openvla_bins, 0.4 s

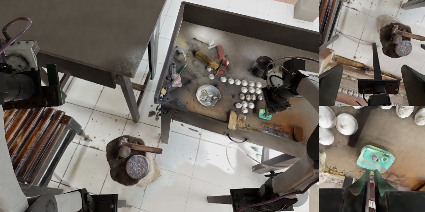R 442 25 861, -3 27 96, 99 -12 6, 6. L -309 -16 569, -3 -10 99, 100 -7 2, 87. Camera 839, 0 -40 -91

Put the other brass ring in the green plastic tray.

128 128 128 128 128 129 7 128 128 128 128 128 128 255
